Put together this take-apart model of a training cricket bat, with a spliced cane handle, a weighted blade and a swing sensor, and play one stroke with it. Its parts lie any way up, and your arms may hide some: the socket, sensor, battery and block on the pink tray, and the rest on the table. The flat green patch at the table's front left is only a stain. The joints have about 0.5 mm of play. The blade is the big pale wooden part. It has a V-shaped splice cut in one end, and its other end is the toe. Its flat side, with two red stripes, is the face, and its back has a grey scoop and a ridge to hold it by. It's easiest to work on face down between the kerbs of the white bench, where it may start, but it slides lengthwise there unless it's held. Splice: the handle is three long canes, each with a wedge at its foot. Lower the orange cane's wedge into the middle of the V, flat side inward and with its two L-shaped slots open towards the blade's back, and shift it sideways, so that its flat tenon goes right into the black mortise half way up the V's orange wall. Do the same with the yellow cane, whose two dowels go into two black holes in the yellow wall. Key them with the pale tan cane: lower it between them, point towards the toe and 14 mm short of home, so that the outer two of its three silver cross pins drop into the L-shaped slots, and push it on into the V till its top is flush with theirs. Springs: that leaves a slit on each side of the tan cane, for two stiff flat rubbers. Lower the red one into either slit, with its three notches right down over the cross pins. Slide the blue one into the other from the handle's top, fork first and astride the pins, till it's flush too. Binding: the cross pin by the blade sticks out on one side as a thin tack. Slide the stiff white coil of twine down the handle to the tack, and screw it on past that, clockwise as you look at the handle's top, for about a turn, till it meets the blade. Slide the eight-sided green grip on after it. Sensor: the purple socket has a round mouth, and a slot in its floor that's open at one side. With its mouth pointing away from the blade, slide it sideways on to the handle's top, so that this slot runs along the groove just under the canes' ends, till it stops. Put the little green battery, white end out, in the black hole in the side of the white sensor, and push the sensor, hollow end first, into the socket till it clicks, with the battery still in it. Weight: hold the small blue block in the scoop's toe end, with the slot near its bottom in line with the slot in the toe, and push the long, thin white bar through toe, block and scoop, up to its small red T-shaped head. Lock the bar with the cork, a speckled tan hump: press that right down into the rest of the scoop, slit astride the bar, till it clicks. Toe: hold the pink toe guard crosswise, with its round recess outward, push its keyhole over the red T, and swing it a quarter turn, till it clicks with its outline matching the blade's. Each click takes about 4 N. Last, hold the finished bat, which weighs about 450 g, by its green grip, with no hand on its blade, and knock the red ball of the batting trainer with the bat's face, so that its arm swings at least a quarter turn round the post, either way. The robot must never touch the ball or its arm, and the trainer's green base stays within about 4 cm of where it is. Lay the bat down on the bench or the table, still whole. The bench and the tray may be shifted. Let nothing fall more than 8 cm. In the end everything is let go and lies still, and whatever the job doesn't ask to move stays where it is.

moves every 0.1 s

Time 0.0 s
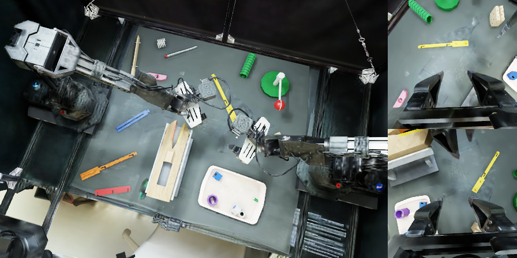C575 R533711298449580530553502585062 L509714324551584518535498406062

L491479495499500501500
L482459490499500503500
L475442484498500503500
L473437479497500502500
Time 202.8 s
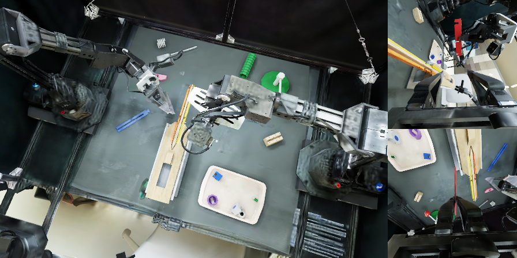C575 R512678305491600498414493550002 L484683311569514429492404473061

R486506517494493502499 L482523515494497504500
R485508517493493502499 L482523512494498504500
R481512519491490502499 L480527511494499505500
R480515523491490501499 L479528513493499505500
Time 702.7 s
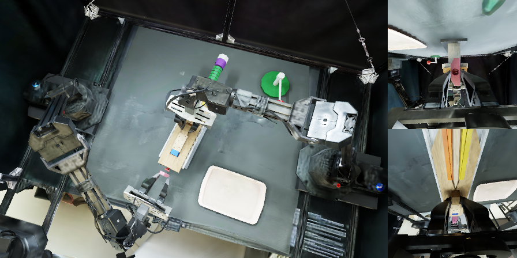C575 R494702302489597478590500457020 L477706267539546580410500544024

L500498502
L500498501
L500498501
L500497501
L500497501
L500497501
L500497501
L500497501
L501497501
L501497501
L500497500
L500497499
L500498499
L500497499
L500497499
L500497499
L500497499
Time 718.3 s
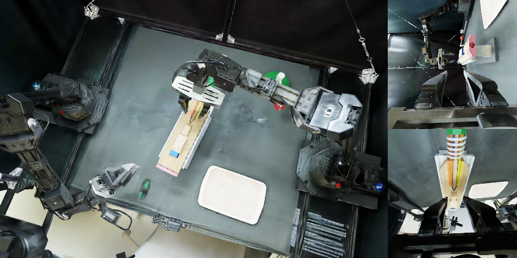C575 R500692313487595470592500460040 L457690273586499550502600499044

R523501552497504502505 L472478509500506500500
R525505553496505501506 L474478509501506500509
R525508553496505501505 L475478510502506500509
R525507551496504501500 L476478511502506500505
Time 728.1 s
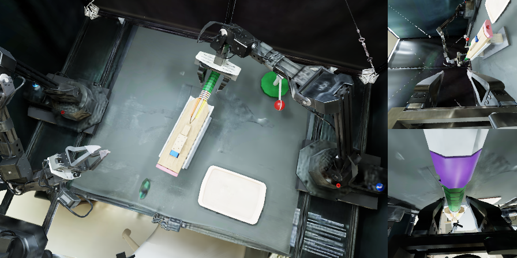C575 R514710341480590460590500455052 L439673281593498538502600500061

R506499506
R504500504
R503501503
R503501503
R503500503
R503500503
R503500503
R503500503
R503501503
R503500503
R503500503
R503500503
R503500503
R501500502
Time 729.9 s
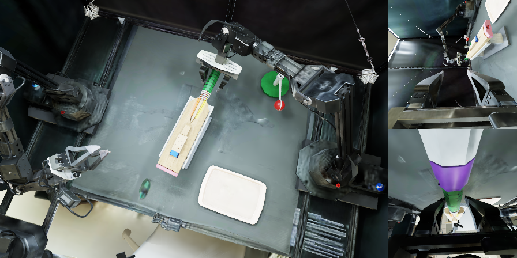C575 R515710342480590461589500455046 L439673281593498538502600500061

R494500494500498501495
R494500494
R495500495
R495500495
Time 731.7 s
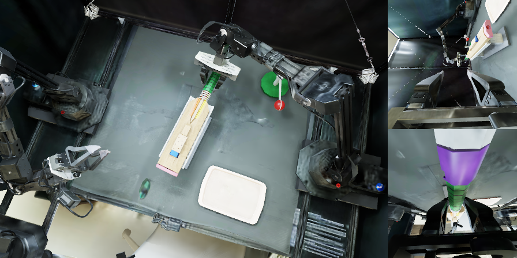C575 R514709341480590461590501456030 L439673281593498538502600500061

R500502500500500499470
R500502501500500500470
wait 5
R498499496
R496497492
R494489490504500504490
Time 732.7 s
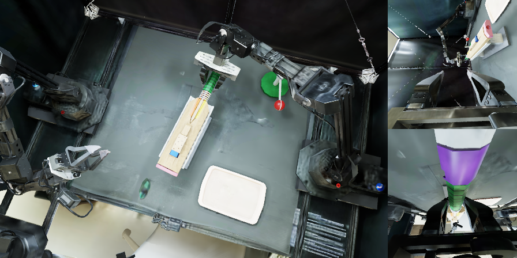C575 R513709341480590462590502456030 L439673281593498538502600500061

R493481487509500507490
R492475487512499511490
R492472488513497513490
R494474491513497514490
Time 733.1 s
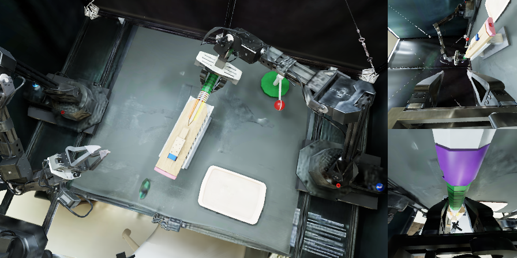C575 R511703338469591474589519459030 L439673281593498538502600500061

R497476496513498514490
R498477498512499515490
R497478498512499515490
R498479499512499515490
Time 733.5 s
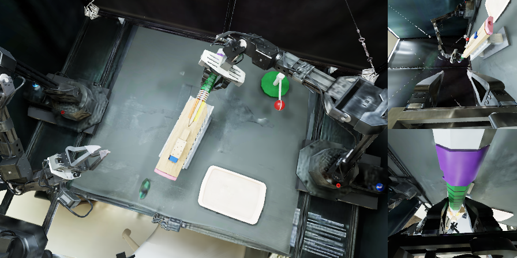C575 R510696338454588486586540467030 L439673281593498538502600500061

R498480499511499515490
R498480500511498516490
R498482499511498516490
R499483500510499516490
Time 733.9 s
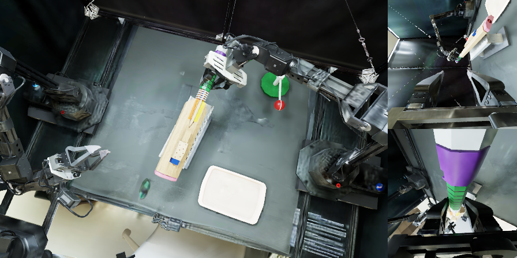C575 R509690337439579496578559479030 L439673281593498538502600500061

R500484502509500516490
R500486503509500516490
R500486504509500516490
R501486505508500516490
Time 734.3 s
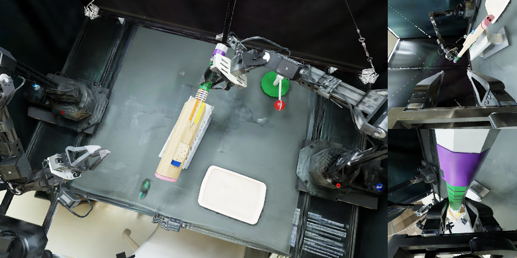C575 R507686336425566501566575492030 L439673281593498538502600500061

R502488505508500516490
R502489506507500516490
R502489506507500516490
R503490506506499517490
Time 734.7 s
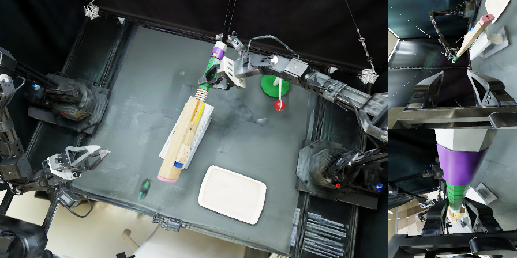C575 R506682335412548503548587507030 L439673281593498538502600500061

R503491506506499517490
R504491506505499517490
R503493506504499516490
R503493506504499516490
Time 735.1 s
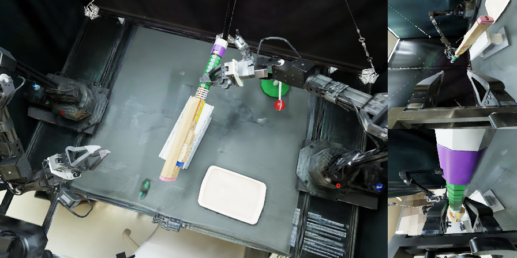C575 R506678335405532503532593519030 L439673281593498538502600500061

R503494505503498517490
R503492505502498516490
R503490505501498515490
R502482504499499510490
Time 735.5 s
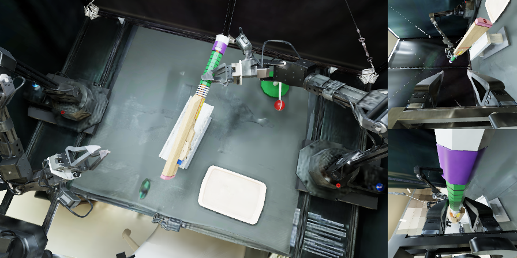C575 R507674336401515501515595528030 L439673281593498538502600500061

R502476503497500505490
R501469503496501503490
R501459503498501503490
R501468503499501503490
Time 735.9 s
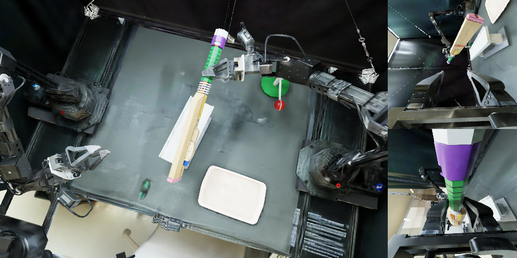C575 R507667336401514500514596526030 L439673281593498538502600500061

R501480503499501503490
R501489504498501503490
R500490504498501503490
R500490504498501503490
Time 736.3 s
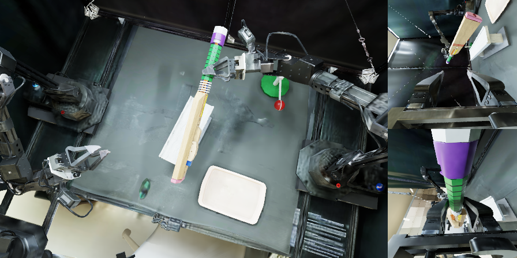C575 R507665336401514500514595527030 L439673281593498538502600500061

R501491503498501503490
R501491503498501503490
R501491503498501503490
R501491503498501503490
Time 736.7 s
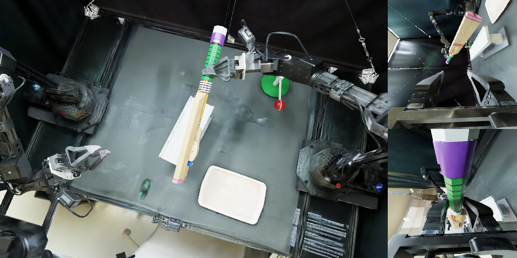C575 R507665336401514500514595527030 L439673281593498538502600500061

R501491503498501503490
R501491503498501503490
R501491503498501503490
R501492503
R500494503
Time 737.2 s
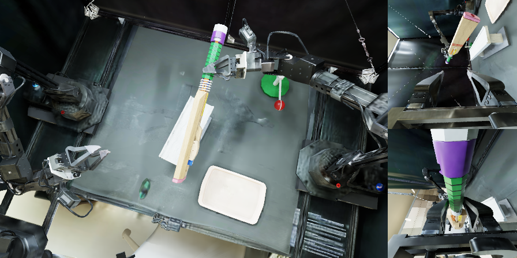C575 R507664336401512501512596525030 L439673281593498538502600500061

R500496502
hold
hold
hold
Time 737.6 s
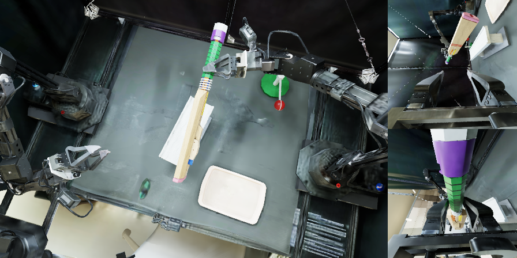C575 R507663337401512501512596525030 L439673281593498538502600500061

hold
hold
hold
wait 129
R502495497502500499490
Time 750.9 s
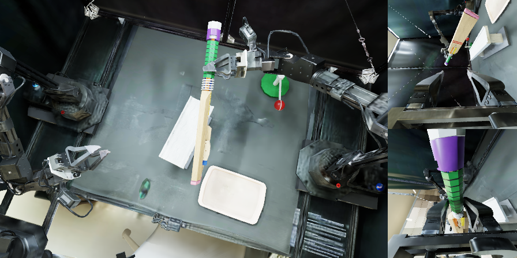C575 R507663336401512501512596525030 L439673281593498538502600500062

R504489495504500498490
R508478490508500497490
R511471487511500497490
R514463482514501496490
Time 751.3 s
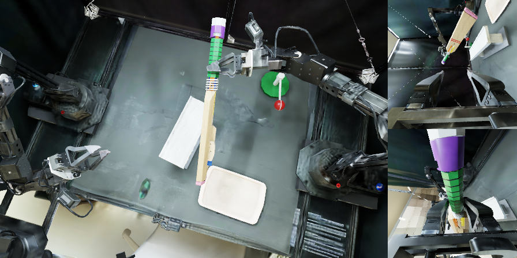C575 R510655334401515502515593534030 L439673281593498538502600500062

R515459479516501495490
R516457477517501494490
R515457475518501494490
R515457476519502494490
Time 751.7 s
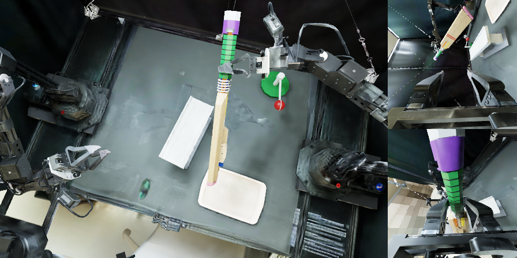C575 R517640326402521507522584551030 L439673281593498538502600500062

R515458476520503494490
R514461480520504494490
R511465482520504494490
R508472488519505494490
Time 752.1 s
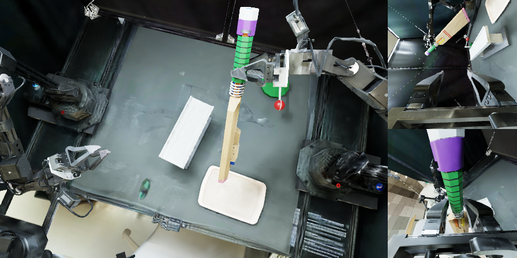C575 R522627317405526516530569566030 L439673281593498538502600500062

R505477491518505494490
R502483495517505494490
R500485497517505494490
R498488500516505494490
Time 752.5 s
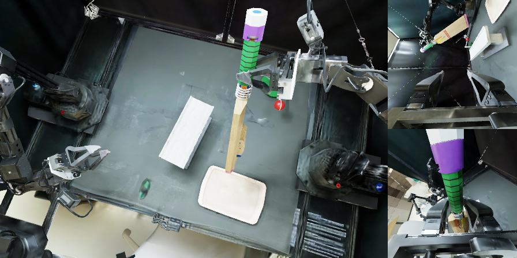C575 R524623314408531525539554575030 L439673281593498538502600500062

R497490501517504494490
R497491502517504494490
R496492502517504494490
R495492501517504494490
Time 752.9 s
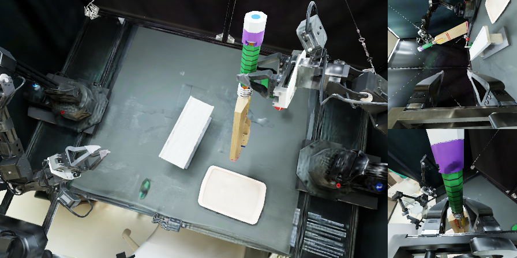C575 R525622314413534535547539579030 L439673281593498538502600500062

R495492501517503494490
R496493500517503493490
R497495500517503493490
R499495497517503493490
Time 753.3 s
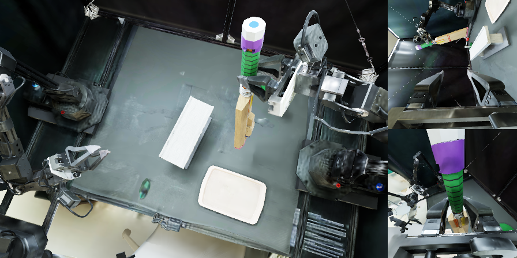C575 R526621313418536544554522581030 L439673281593498538502600500062

R500495495517503492490
R504494492517503492490
R506494490517503492490
R503494492513501495490
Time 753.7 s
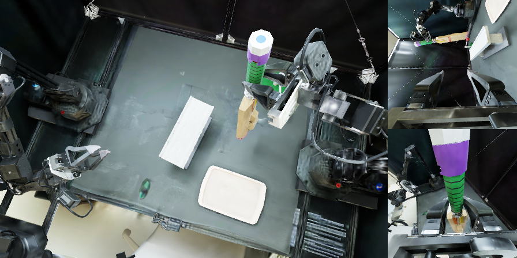C575 R529621310424537553559506580030 L439673281593498538502600500062

R502496493510501497490
R503498494508501498490
R502500493508500497490
R500501493507500496490
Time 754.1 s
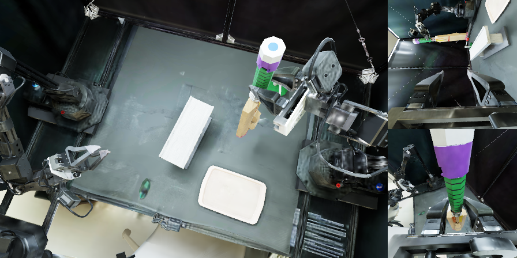C575 R532620308426536557562502579030 L439673281593498538502600500062

R500501493507500497490
R500501494507500497490
R499501494507500497490
R498502495507500497490
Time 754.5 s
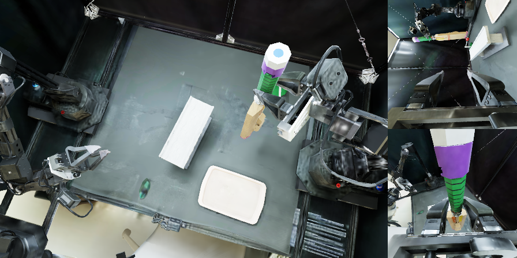C575 R534620305428536559563499577030 L439673281593498538502600500062

R496502497506499497490
R494502499506498498490
R493501500505498498490
R493501500505498498490
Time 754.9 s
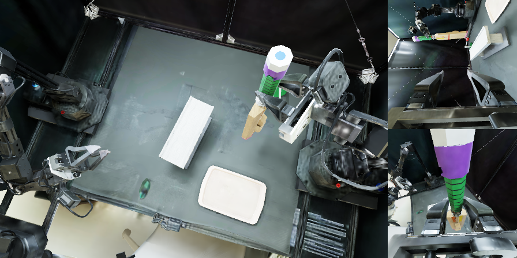C575 R535620305428537559563499577030 L439673281593498538502600500062

R492501500505498498490
R493501501506499498490
R492501500506498498490
R492501501506499498490
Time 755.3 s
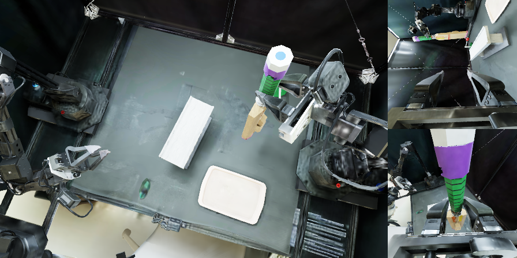C575 R535620305428537559564499577030 L439673281593498538502600500062

R492501500506498498490
R492501500506498498490
R492501500506498498490
R492501500505498498490
R492501500505498498490
R492501500505498499490
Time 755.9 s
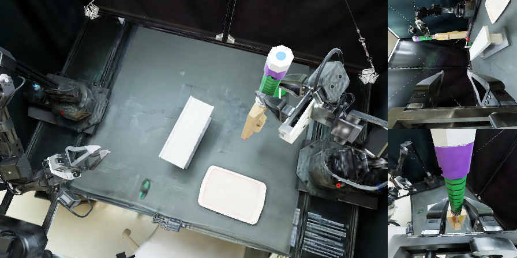C575 R535620305428537559564499577030 L439673281593498538502600500062

R492501500506498499490
R492501500506498498490
R492501501506499498490
R492501500505499498490
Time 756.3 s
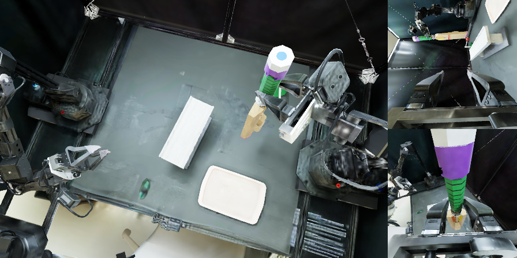C575 R535620305429536560564498577030 L439673281593498538502600500062

R492501500505498498490
R491501500505498498490
R491500500505498499490
R491500500506498499490
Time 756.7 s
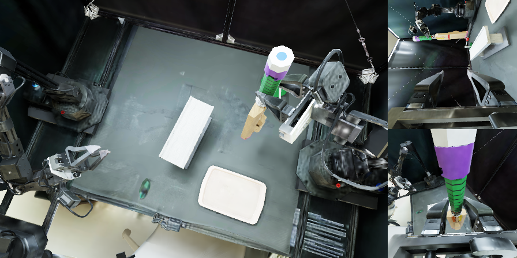C575 R535620305428537559564499577030 L439673281593498538502600500062

R491500500506498499490
R492500500506498498490
R492501500505498498490
R492501500505498498490
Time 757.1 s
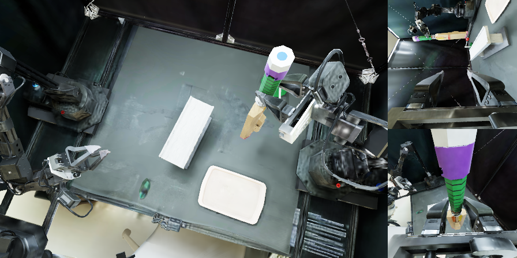C575 R535620305428537559563499577030 L439673281593498538502600500062

R492501500505498498490
R492500500506498498490
R492500500506498499490
R492500501506499499490
R492500501506499498490
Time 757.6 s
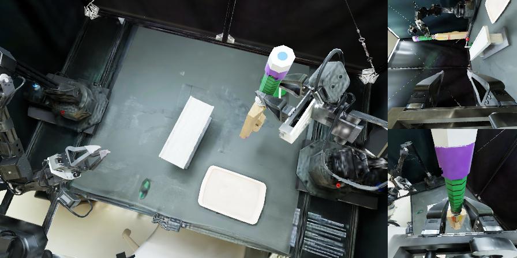C575 R535620305428536560564499577030 L439673281593498538502600500062

R492501500505498498490
R492501499505498498490
R491501500505498498490
R492501500505498498490
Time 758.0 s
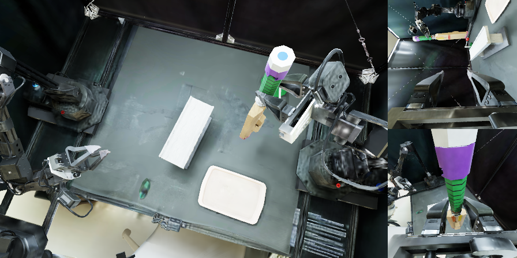C575 R535620305428537559564499577030 L439673281593498538502600500062

R492500500506498498490
R492500500506498499490
R492500500506498499490
R491501500506498498490
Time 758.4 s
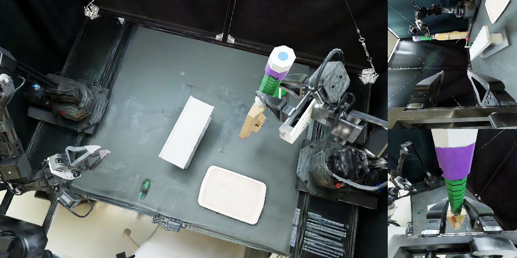C575 R535620305428536560564499577030 L439673281593498538502600500062

R492501500506498498490
R492501500506498498490
R491500500508499496490
R490499500511500494490
R489499499515501491490
R488497497518502490490
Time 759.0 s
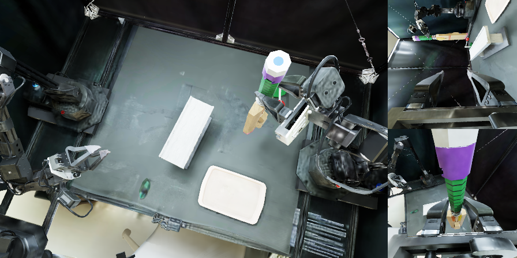C575 R535621305432537564565489575030 L439673281593498538502600500062

R492499489520502488490
R496502482522503487490
R505506476521502487490
R514512474521502487490
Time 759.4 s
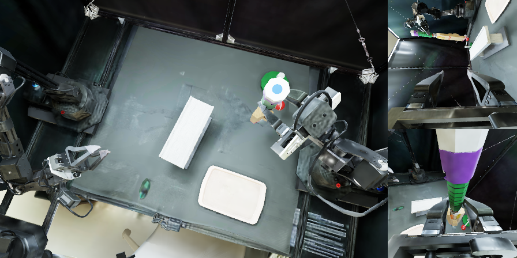C575 R538623299441534573565467568030 L439673281593498538502600500062

R511510482517502490490
R515508488518502490490
R520508492520503488490
R524511493521503485490
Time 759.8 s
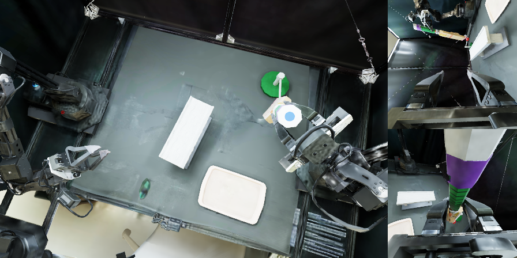C575 R547628295449531580562450560029 L439673281593498538502600500062

R524513494522502484490
R521519495521501486490
R519525494519500488490
R513522494516499491490
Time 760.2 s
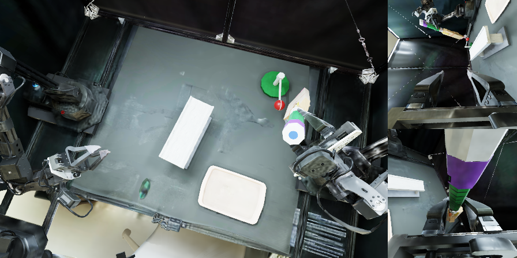C575 R557637294456527586554432549029 L439673281593498538502600500062

R508524492512497495490
R505529489509495498490
R502530487508494499490
R499531486504492502490
